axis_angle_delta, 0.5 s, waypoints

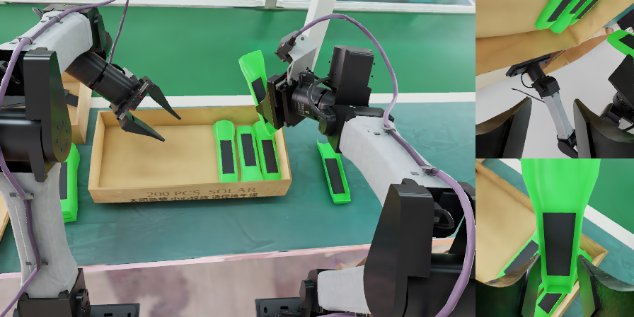R 374 -137 186, 71 58 -40, 64 -77 1, 40. L 329 63 165, -16 -74 -65, 58 -61 55, 47. Camera -124 3 718, 56 -11 -82, -6 -99 9

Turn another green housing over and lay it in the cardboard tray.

right position: -3.4 12.7 4.2; rotation: 0.12 -0.72 0.68 50.5; gripper: 2.8
left position: 0.0 2.2 4.3; rotation: -0.73 0.39 0.56 29.4; gripper: 4.6
